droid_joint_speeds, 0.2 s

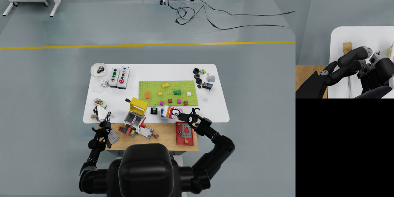R joints 50 -41 19 82 -148 -4 21, 435 -178 81, -2 3 -100, 22 97 2, 26, tips -71 112 181, -80 168 200, -69 120 145, -87 120 134, -108 124 126. L joints -9 11 -75 -90 -140 -39 -11, 442 371 51, 2 56 -83, 100 -2 1, 33, tips -1 139 171, 4 195 183, 17 143 132, 32 153 122, 53 161 116. Camera 17 -17 1193, 45 -1 -89, -1 -100 0

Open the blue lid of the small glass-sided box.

[0.19, 0.01, -0.27, -0.08, 0.02, -0.17, -0.01, 0.66, 0.000, 0.000, 0.000, 0.000, 0.000, 0.000, 0.000, 0.000, 0.000, 0.000, 0.000, 0.000, 0.000, 0.000, 0.000, -0.16, -0.09, -0.05, 0.21, 0.01, -0.11, 0.01, 0.69, 0.000, 0.000, 0.000, 0.000, 0.000, 0.000, 0.000, 0.000, 0.000, 0.000, 0.000, 0.000, 0.000, 0.000, 0.000]
